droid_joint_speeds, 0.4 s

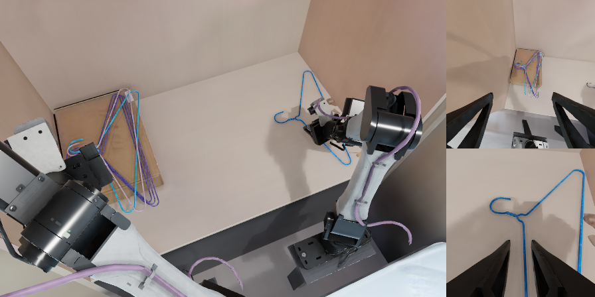R joints -36 114 42 19 -32 -35, 369 -362 28, 72 15 -68, 19 -98 -1, 32. L joints 38 65 105 -83 22 19, 218 299 458, 76 11 -64, 15 -99 1, 89. Camera -110 143 945, 47 -19 -86, -37 -93 0

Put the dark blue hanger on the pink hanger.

[-0.01, 0.11, 0.01, 0.09, -0.02, -0.01, 0.64, 0.00, 0.00, 0.00, 0.00, 0.00, 0.00, 0.00]
